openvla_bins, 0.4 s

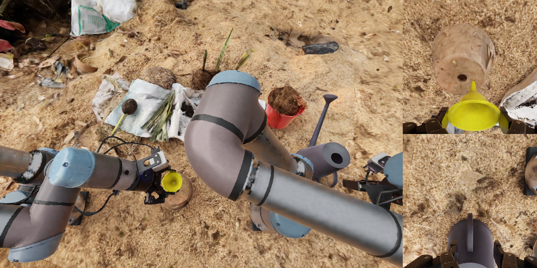R 513 167 537, 2 18 98, -100 -6 3, 52. L -100 165 552, 54 33 77, 2 -92 39, 69. Camera 788, -1 -38 -93

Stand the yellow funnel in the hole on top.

128 128 128 128 128 128 150 128 127 128 127 127 128 81
